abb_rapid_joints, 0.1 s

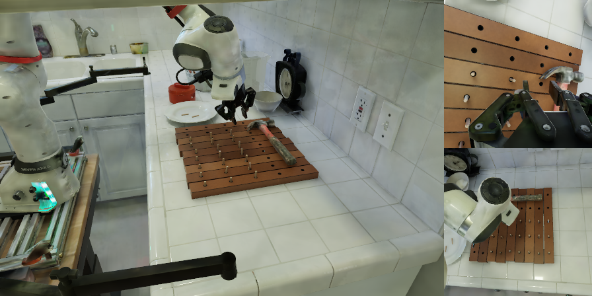R joints 1 8 -1 -129 40 149 43, 596 42 88, 27 34 -90, 92 18 35, 38. Camera 344 -796 500, 19 83 -52, 97 -23 0
MoveAbsJ [1.2,8.4,-1.3,-129.3,40.1,148.6,42.6], vmax, fine, tool0;
g_MoveTo 37.7;

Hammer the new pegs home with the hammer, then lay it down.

MoveAbsJ [6.0,11.0,-3.4,-126.9,23.8,154.9,65.4], vmax, fine, tool0;
g_MoveTo 37.2;
